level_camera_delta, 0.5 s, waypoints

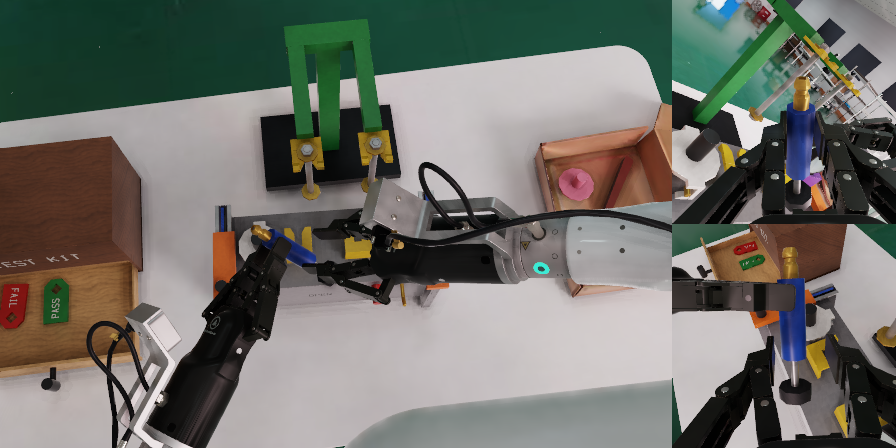R -21 738 234, -81 57 17, 25 8 96, 41. L -73 731 236, 42 0 91, 64 -71 -30, 22. Camera 980, 0 94 34, 100 0 0

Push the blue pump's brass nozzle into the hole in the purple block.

R479514499500499500501 L500500500500500500478
